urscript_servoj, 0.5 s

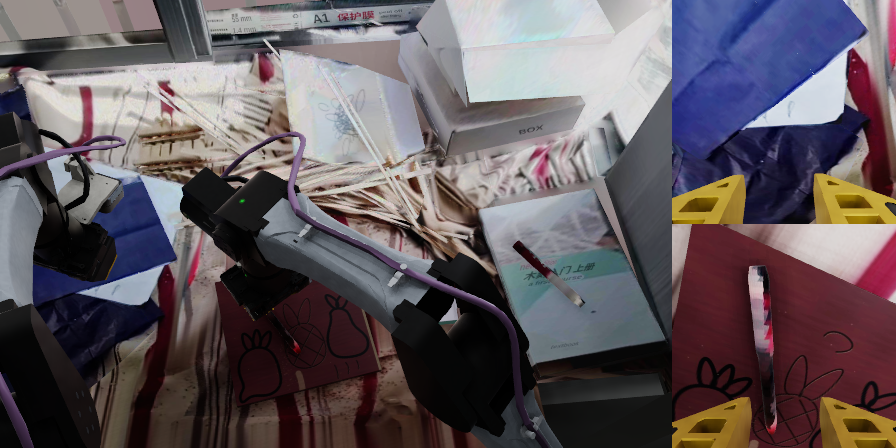R joints 46 135 117 -70 2 13, 329 97 65, 5 0 -100, 54 -84 3, 31. L joints 16 110 89 -62 2 39, 377 333 117, 14 0 -99, -38 -92 -5, 31. Camera -4 42 864, 48 -4 -88, -8 -100 0
servoj([0.7991, 2.3487, 2.0346, -1.2245, 0.0359, 0.2287]) # right
rq_move(170) # right
servoj([0.2815, 1.9139, 1.5599, -1.0846, 0.0378, 0.6763]) # left
rq_move(171) # left

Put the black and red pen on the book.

servoj([0.8173, 2.3762, 2.0403, -1.2297, 0.0072, 0.2284]) # right
rq_move(167) # right
